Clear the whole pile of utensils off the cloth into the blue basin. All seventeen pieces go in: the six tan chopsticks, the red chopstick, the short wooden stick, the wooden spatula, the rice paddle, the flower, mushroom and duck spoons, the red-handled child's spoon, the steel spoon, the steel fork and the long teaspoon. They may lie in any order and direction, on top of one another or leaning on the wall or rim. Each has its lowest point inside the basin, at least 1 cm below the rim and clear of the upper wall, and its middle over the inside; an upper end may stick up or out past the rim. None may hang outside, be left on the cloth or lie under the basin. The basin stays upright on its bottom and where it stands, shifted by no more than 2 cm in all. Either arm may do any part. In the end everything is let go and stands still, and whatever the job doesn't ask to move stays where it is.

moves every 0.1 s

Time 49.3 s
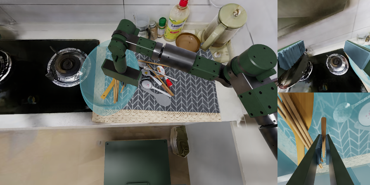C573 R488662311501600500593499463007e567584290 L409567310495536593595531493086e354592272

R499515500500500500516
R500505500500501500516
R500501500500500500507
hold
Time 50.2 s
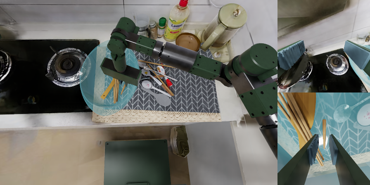C573 R488656311501600500595499469023e568581290 L409567310495536593595531493086e354592272

R510440502500470500500
R526453506500465501500
R542471510500463500500
R549487512500463500500
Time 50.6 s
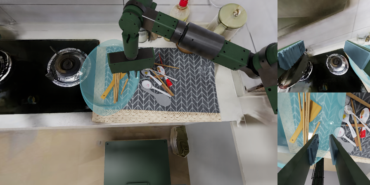C573 R500639314500600500597500525023e579571292 L409567310495536593595531493086e354592272

R550496511500463500500
R551500511500464500500
R551501511500464500500
R556509512500465500500
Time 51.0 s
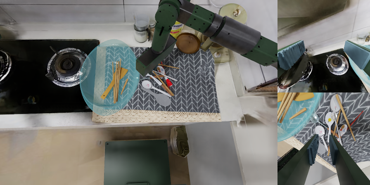C573 R522639319500600500567500575023e600571293 L409567310495536593595531493086e354592272

R560516512500466500500e555502495
R547517510500480500500e542502495
R532516507500493500500
R517509504
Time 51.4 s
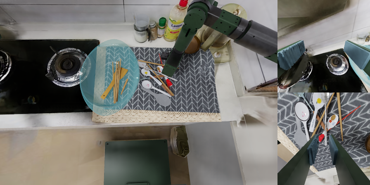C573 R540645323501600500545500589023e616573292 L409567310495536593595531493086e354592272

R504502501
hold
hold
R505512499
R510524498500498500500
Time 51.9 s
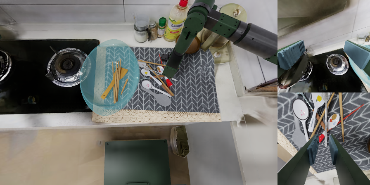C573 R541649323500600500544500590023e618575292 L409567310495536593595531493086e354592272

R511536499500497500500
R509544499500497500500
R505534498
R501520499
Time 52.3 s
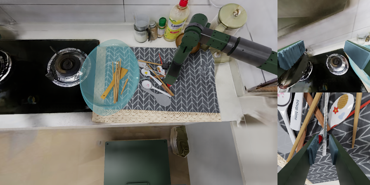C573 R544664322501600500541500591023e621583293 L409567310495536593595531493086e354592272

R500509500500500500477
R500503500499500500477
R500501500500500500493
R500501500500501500493
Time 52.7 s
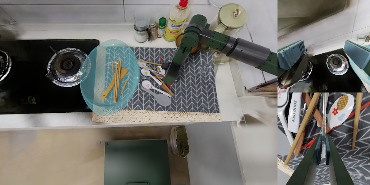C573 R544665323500600500541500591008e621583293 L409567310495536593595531493086e354592272

R501501500500500500493
Re500495500
Re499495500
hold
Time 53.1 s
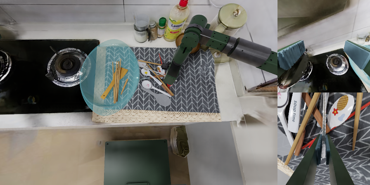C573 R544665323500600500541500591008e621582293 L409567310495536593595531493086e354592272

R500492500
R500484500
R500470500
R499458500
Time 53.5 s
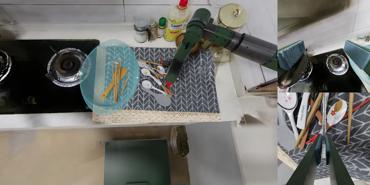C573 R544657322501600500541500591008e621578292 L409567310495536593595531493086e354592272

R499450501
R500447500
R499459500
R499472501e497477495
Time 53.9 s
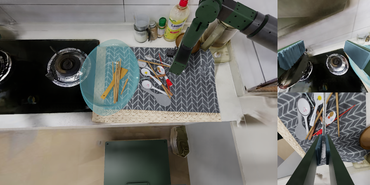C573 R544638323500600500541500591008e620568290 L409567310495536593595531493086e354592272

R499486501e498485497
R500496500
hold
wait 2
R486500497
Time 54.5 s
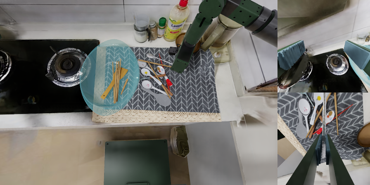C573 R544635323501600500542500591008e619565290 L409567310495536593595531493086e354592272

R473500495
R454500491
R439500488
R434500486
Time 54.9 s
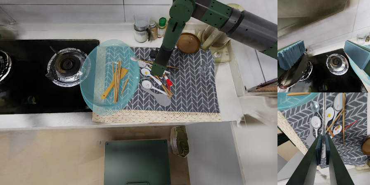C573 R524635318501600500542500591008e601564292 L409567310495536593595531493086e354592272

R434500486
R433500486e436494494
R433500486e434494489
R438506487
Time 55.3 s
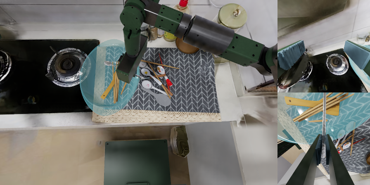C573 R495636312501600500541500591008e576565289 L409567310495536593595531493086e354592272

R443513487
R465532491
R484549496
R495542498
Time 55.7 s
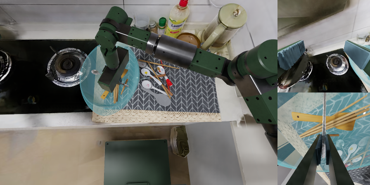C573 R482650309501600500541500591008e562572286 L409567310495536593595531493086e354592272

R499529499
R500514500500500500516
R500504500500501500516
R500501501500501500507
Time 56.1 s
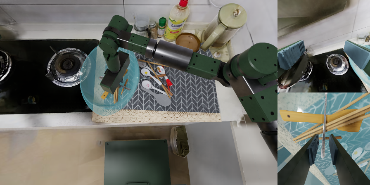C573 R482655309500600500542500591023e562576287 L409567310495536593595531493086e354592272

hold
hold
hold
R506490504
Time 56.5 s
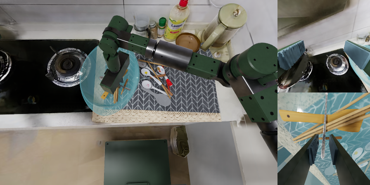C573 R482655309500600500542500591023e562575287 L409567310495536593595531493086e354592272

R511480508
R522468516500497500500
R533460524500495500500
R542468532500494500500
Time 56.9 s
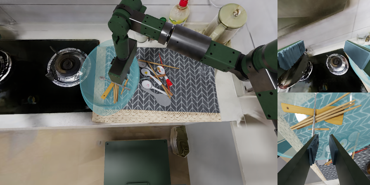C573 R493642317501600500535500594023e570569289 L409567310495536593595531493086e354592272

R548479535500492500500
R551491536500492500500
R552500537500493500500
R551509536500494500500
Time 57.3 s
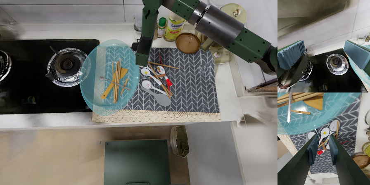C573 R514639333500600500523500597023e585567292 L409567310495536593595531493086e354592272

R549517534500494500500
R536517525500497500500
R524515517
R511508508
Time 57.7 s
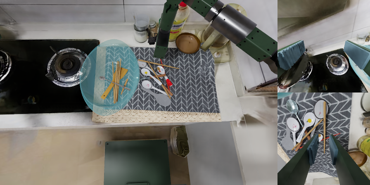C573 R528645343501600500520500598023e594571294 L409567310495536593595531493086e354592272

R503502502
hold
hold
R498515500500499502500
R497529500501499503500
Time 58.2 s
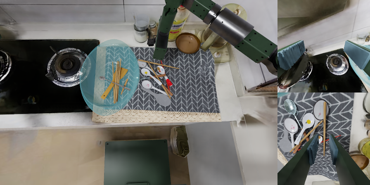C573 R527649343499600500518500598023e594574294 L409567310495536593595531493086e354592272

R498542499501500503500
R497550500500500504500
R498538499
R500522499
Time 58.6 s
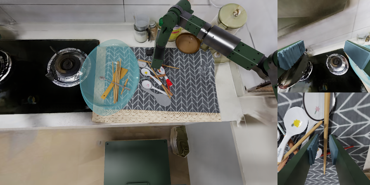C573 R526666343495600500518501598023e597583295 L409567310495536593595531493086e354592272

R500510500500500500477
R500503501501500500477
R500501500500500500493
R500500500500500500494
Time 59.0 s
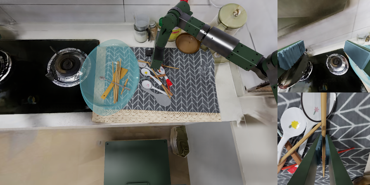C573 R525668343494600501518500598007e597584295 L409567310495536593595531493086e354592272

R500501500500500500494
hold
R500488500
R500475500
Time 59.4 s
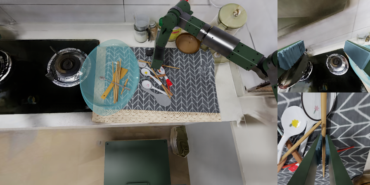C573 R526665343495600501518500598007e596582295 L409567310495536593595531493086e354592272

R500453501500500498494
R500435501499500495494
R499443501500500496494
R498457499
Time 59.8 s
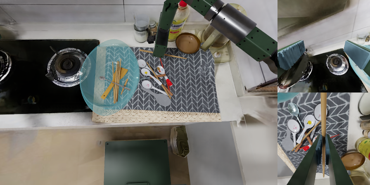C573 R527642344499600500519500598007e593570293 L409567310495536593595531493086e354592272

R499478500
R499495500e495494498
hold
hold
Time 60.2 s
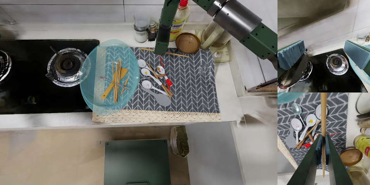C573 R527639344500600500519500598007e592567292 L409567310495536593595531493086e354592272

hold
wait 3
R488500496500506499494
R476500492499511499494
R460500486500521500494
